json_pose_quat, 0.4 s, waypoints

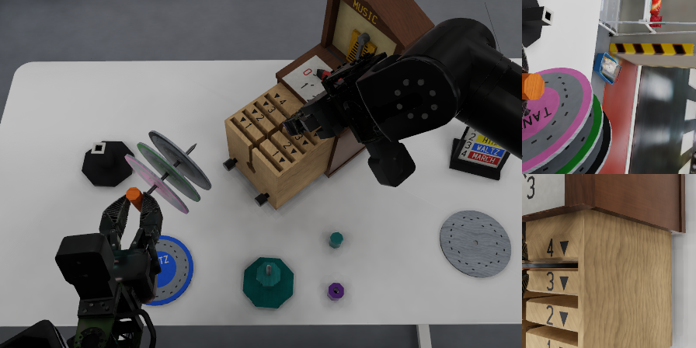R 575 -57 176, 40 34 -85, -65 76 0, 11. L 412 187 208, 93 6 -37, 9 -99 6, 20. Camera 139 -4 858, 44 1 -90, 0 -100 -1
{"right": {"position": [0.575, -0.057, 0.176], "rotation": [0.258, -0.331, 0.903, 0.096], "gripper": 0.011}, "left": {"position": [0.412, 0.187, 0.208], "rotation": [0.002, -0.827, -0.054, -0.560], "gripper": 0.020}}

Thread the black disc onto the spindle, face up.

{"right": {"position": [0.573, -0.061, 0.190], "rotation": [0.258, -0.331, 0.903, 0.095], "gripper": 0.015}, "left": {"gripper": 0.000}}
